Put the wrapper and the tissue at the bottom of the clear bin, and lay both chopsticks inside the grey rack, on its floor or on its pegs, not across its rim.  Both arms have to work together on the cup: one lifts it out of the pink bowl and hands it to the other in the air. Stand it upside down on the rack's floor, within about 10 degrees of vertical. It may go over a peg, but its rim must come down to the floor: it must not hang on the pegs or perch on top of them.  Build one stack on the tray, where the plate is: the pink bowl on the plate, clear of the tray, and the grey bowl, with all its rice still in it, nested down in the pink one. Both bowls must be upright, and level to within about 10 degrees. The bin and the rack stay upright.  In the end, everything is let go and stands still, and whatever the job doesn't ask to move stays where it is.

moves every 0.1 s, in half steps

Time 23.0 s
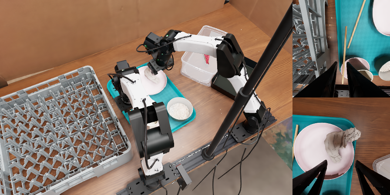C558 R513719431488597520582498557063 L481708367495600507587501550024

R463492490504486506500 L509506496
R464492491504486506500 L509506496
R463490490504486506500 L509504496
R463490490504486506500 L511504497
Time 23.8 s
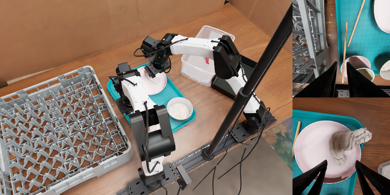C558 R510721430488597520579498561063 L482709365495600508587501550024

R477480497503492508500 L505504503
R477480497502492505500 L505504503
R479482496502494505500 L504502502
R487488495
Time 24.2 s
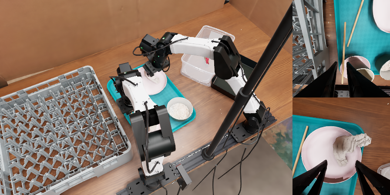C558 R507719430485597521578499563063 L483709366495600508587500549024

R498500495
hold
hold
hold
R499520502 L502522510500502500506
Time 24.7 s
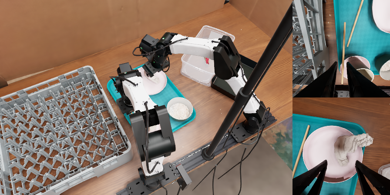C558 R506719430484597521577499564063 L483709366495599509587500549025

R495540504496500498500 L503544520500502500506
R497554505 L503556515
R500562504495500493500 L504562506490500497500
R498552508 L499558502490500497500
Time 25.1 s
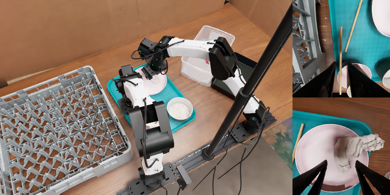C558 R505726430485597519577499564063 L483716370494599512587499548029

R495544511 L498554504493500496500
R494524512 L498540499493500496500
R495508511 L499528493490500497500
R497498510 L498518495492500498500
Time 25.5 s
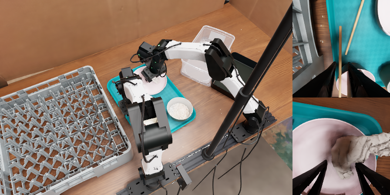C558 R505730430487597518577498564063 L483720371495599511587499549029

R497498510 L497516496494500499500
R497500510 L497516496494500499500
R498500508 L497516496494500499500
R500500509501502503460 L499512497496500498488
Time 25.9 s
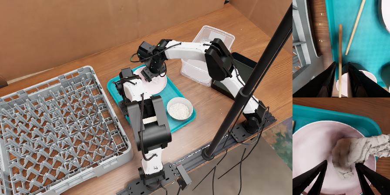C558 R504730430486597519577499564052 L483721370495599509587500549026

R501502507501502503460 L498506499498500499488
R504504502500502500460 L498502499500500500476
R505504498498500499476 L498502499500500500482
R505472498499500497490 L498482499500500500495
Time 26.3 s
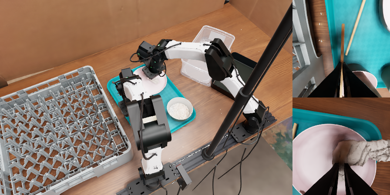C558 R504730431485597519577499564008 L483722370495599509587500549006

R504440497499500497492 L496462498498500499495
R497410501501500503493 L492430503500502500495
R487394507505500507494 L484402519508502502495
R491422504504500506495 L480408526513500505495
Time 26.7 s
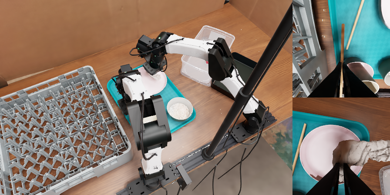C558 R505720430488598518577498564005 L483715368497600503588501548006

R490448506505500507495 L483428520515500506495
R496472503 L486446513512500504495
R502478501 L488452510510500503495
R499478502 L487450512512500504495
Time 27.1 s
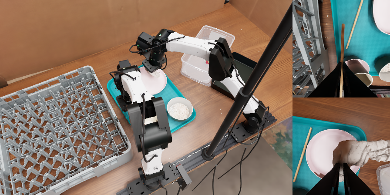C558 R504717430487597518577498564005 L482710369496600504588501548006

R499478502 L489448512512500504495
R497478501 L489452512512500504495
R496480503 L489458512512500504495
R497482501 L490464511512500504495
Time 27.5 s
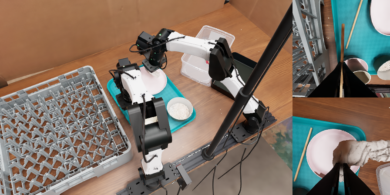C558 R504717431487597518577498564005 L482708369496600504588501548006

R499484502 L491466509512500504495
R499486502 L490466511512500504495
R500486500 L489466508510500503495
R500488500 L491472509508500502495
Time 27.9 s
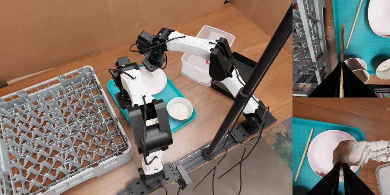C558 R504715431486597519577499564005 L481705370495600507588501548006

R500492500 L495484504
L499494502
R500506500
R501506498
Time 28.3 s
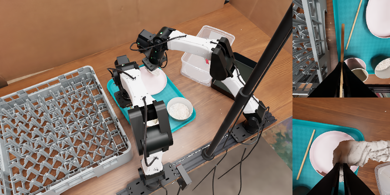C558 R504714431485597519577499564005 L481704371495599509588500548006

R501506498
R500506500
R502506501
R500506500
R501506498
R501506498
R502506501
R502506501
R500506500
R501504498
R501506498
R500506500
R500504500
R500504500
R500504500
R500474500501498503496 L483482498
R500442500502496505496 L463462497498500499495
R507418504505492507496 L437468499498502499495
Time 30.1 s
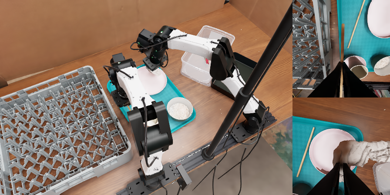C558 R505712430486597518576498565004 L477699369495600508587500550006

R511400510509490513496 L422488503
R521394511509488513496 L419512497493508496495
R519404512507490513496 L444518496491508495495
R537422512505490507496 L444516500493510496495
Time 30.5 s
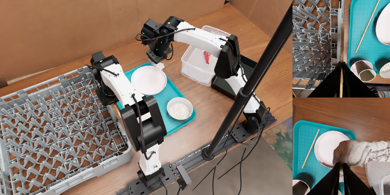C558 R509700432482596519573500568004 L464697369495600507586501551006

R552442513504488505496 L436512501494510495495
R574454513502488501496 L420514497494508495495
R561464509500490500496 L440516499494508495495
R563476510498488499496 L445522499494508495495
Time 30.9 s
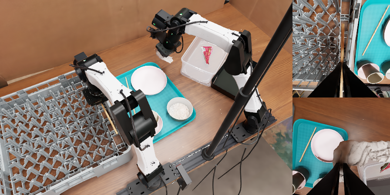C558 R519694435481596519571499571004 L451697368496600506587501550006

R571490507497488496496 L437524499494508495495
R583496504496486495496 L422528498494506495495
R561490504498488499496 L443528498494506495495
R562486507501488503496 L470552501496508495495
